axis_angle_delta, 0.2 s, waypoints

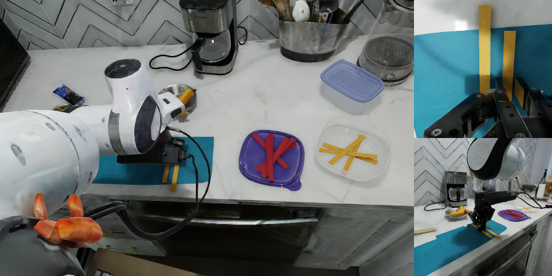R 377 109 19, 1 0 -100, -18 98 0, 19. Camera 27 -191 702, 53 25 -81, 26 -96 -12

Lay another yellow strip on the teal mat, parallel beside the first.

position: 0.2 -0.2 0.4; rotation: -0.34 0.92 -0.20 0.5; gripper: 2.6
